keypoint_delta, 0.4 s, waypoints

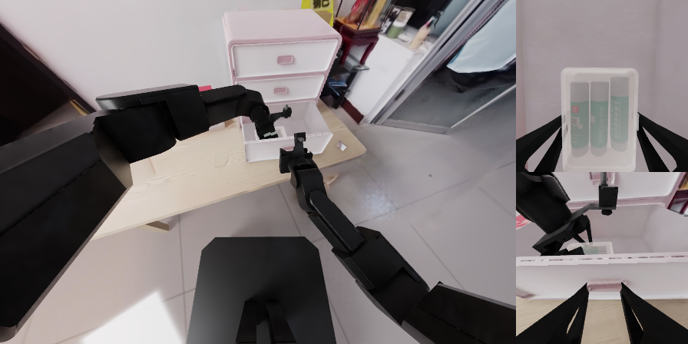R 114 420 335, -15 39 91, 99 0 16, 46. L 56 450 427, 36 93 6, 18 0 -98, 90. Base. Camera 482, 1 87 50, 100 -1 0

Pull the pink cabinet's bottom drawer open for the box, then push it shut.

R499497502511500501490500498 L499501500504499490499500509 B500500500
